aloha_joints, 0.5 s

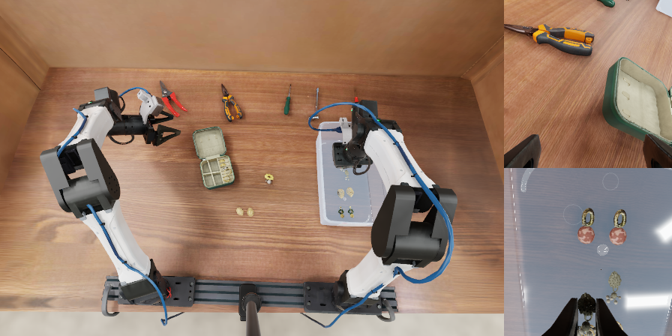R joints -2 107 78 -52 1 -6, 374 -269 70, 13 -2 -99, 5 -100 2, 13. L joints 18 131 99 -53 60 71, 470 255 95, 33 -81 -48, -86 -47 20, 68. Camera 31 -4 857, 37 1 -93, 3 -100 0
[0.320, 2.289, 1.729, -0.918, 1.050, 1.231, 0.72, -0.043, 1.875, 1.359, -0.913, 0.016, -0.112, 0.13]

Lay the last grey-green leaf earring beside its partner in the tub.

[0.320, 2.289, 1.729, -0.918, 1.050, 1.231, 0.72, -0.057, 2.000, 1.333, -0.856, 0.000, -0.097, 0.10]
